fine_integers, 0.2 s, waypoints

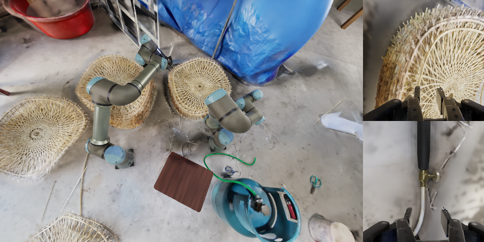R 284 -593 97, 20 13 -97, 61 76 23, 46. L 666 -82 239, -14 -60 -79, 20 -80 57, 28. Camera -199 73 1164, 36 -15 -92, -19 -98 9
28350,-59298,9703,10046,28029,2817,4637,66607,-8159,23868,24895,1964,-2677,2753

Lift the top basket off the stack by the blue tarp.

28720,-58356,6988,10225,27639,3252,4564,66601,-9207,21334,24845,1572,-2594,2790
